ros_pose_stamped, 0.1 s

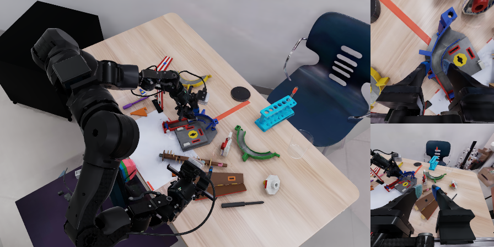R 226 -227 204, 92 30 -26, 31 -95 1, 21. L 374 27 48, 33 -37 -87, -76 -65 -1, 26. Camera -98 -572 1094, 33 47 -82, 83 -56 1
right_pose: {position: {x: 0.2262, y: -0.2267, z: 0.2042}, orientation: {x: -0.783, y: -0.127, z: -0.601, w: 0.094}}
right_gripper: {position: 0.0213}
left_pose: {position: {x: 0.3742, y: 0.0269, z: 0.0477}, orientation: {x: 0.878, y: -0.404, z: 0.235, w: 0.104}}
left_gripper: {position: 0.0256}

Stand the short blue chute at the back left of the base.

right_pose: {position: {x: 0.2263, y: -0.2266, z: 0.2043}, orientation: {x: -0.783, y: -0.127, z: -0.601, w: 0.094}}
right_gripper: {position: 0.0219}
left_pose: {position: {x: 0.3727, y: 0.0265, z: 0.0465}, orientation: {x: 0.878, y: -0.403, z: 0.236, w: 0.107}}
left_gripper: {position: 0.0000}
